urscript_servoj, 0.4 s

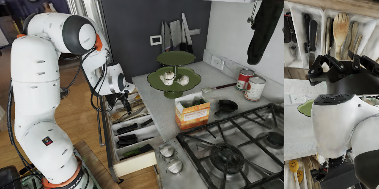R joints 8 20 18 -136 -27 158 66, 455 238 -91, 8 -3 -100, 30 95 0, 75. Camera 44 -484 584, 50 66 -56, 75 -66 -11
servoj([0.1410, 0.3413, 0.3135, -2.3781, -0.4721, 2.7561, 1.1569])
rq_move(40)

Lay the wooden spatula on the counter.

servoj([0.1409, 0.3316, 0.3128, -2.3952, -0.4745, 2.7656, 1.1606])
rq_move(41)
